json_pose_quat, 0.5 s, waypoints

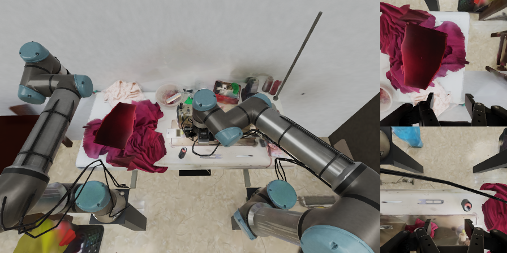R 240 -60 241, 8 0 -100, 0 100 0, 65. L 441 498 310, 24 0 -97, 0 100 0, 60. Camera -200 -9 1072, 52 0 -86, -1 -100 0
{"right": {"position": [0.240, -0.060, 0.241], "rotation": [0.041, -0.001, 0.999, -0.002], "gripper": 0.065}, "left": {"position": [0.441, 0.498, 0.310], "rotation": [0.121, -0.001, 0.993, 0.001], "gripper": 0.060}}

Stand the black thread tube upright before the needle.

{"done": true}
